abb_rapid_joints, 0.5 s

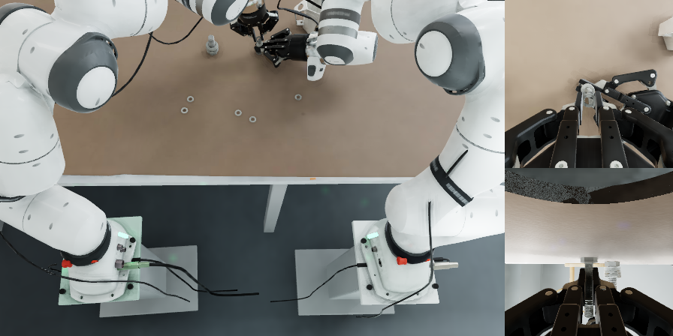R joints -1 25 25 -123 113 141 28, 558 -34 25, 33 85 -41, -93 37 -1, 10. L joints -29 22 -13 -103 4 138 -44, 553 -29 80, 14 -18 -97, 6 -98 19, 18. Camera -219 6 985, 37 -2 -93, 0 -100 2
T_ROB_R: MoveAbsJ [-0.8,25.1,24.8,-123.4,112.6,141.1,27.8], vmax, fine, tool0;
T_ROB_R: g_MoveTo 9.8;
T_ROB_L: MoveAbsJ [-29.3,22.4,-13.1,-102.8,3.7,138.0,-44.4], vmax, fine, tool0;
T_ROB_L: g_MoveTo 18.2;

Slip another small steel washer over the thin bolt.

T_ROB_R: MoveAbsJ [-0.5,25.4,24.8,-123.4,112.0,141.8,28.1], vmax, fine, tool0;
T_ROB_R: g_MoveTo 0.0;
T_ROB_L: MoveAbsJ [-29.8,25.0,-12.8,-100.7,4.6,138.4,-44.7], vmax, fine, tool0;
T_ROB_L: g_MoveTo 0.1;
